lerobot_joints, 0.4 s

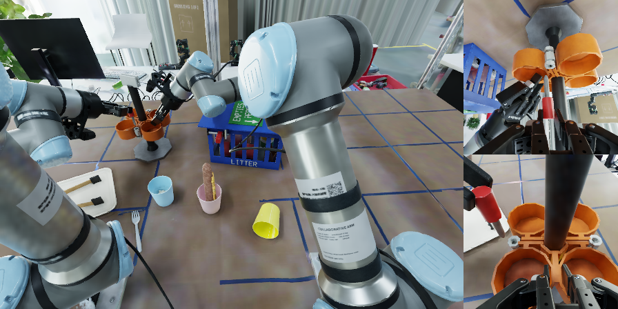R joints 116 -51 81 -150 -58 -46, 599 234 150, 11 66 -75, 99 -17 1, 22. L joints -63 -83 -140 -9 46 223, 531 289 247, 71 -42 -57, 51 86 2, 16. Camera -144 -25 651, 73 -3 -68, -6 -100 -2
{"right_j1.pos": 116.5, "right_j2.pos": -50.6, "right_j3.pos": 81.4, "right_j4.pos": -150.4, "right_j5.pos": -57.8, "right_j6.pos": -46.5, "right_grip.pos": 26, "left_j1.pos": -62.5, "left_j2.pos": -83.3, "left_j3.pos": -139.8, "left_j4.pos": -8.7, "left_j5.pos": 46.1, "left_j6.pos": 222.6, "left_grip.pos": 19}

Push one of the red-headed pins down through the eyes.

{"right_j1.pos": 116.5, "right_j2.pos": -50.6, "right_j3.pos": 81.4, "right_j4.pos": -150.4, "right_j5.pos": -57.8, "right_j6.pos": -46.5, "right_grip.pos": 0, "left_j1.pos": -62.5, "left_j2.pos": -85.0, "left_j3.pos": -140.1, "left_j4.pos": -5.7, "left_j5.pos": 46.0, "left_j6.pos": 223.0, "left_grip.pos": 0}
